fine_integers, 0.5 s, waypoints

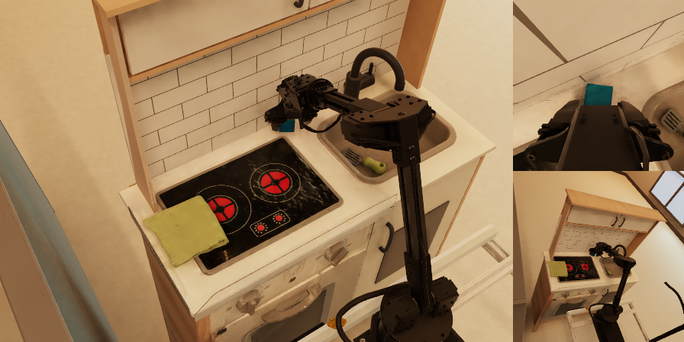R 439 -70 29, 38 -15 -91, -37 -93 -1, 46. Camera -195 376 799, 55 -33 -76, -50 -86 1
43865,-6969,2880,29445,-5715,6366,4617

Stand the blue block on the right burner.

44108,-6834,1823,29481,-5711,6276,0
